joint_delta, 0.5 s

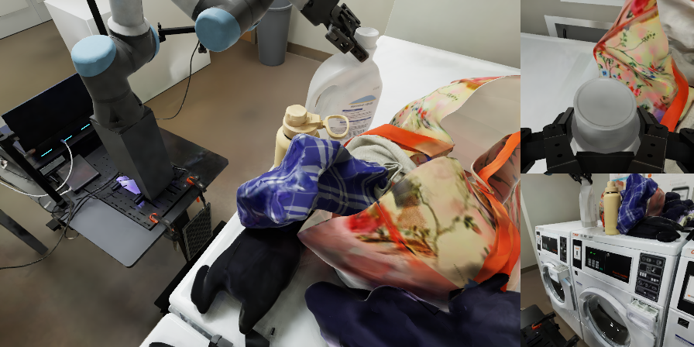R joints -174 -77 111 -178 -85 -3, 657 229 639, 80 17 -58, 21 -98 0, 55. Camera 788 -429 954, -33 56 -76, 86 51 0

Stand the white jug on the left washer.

R517512484500486510460
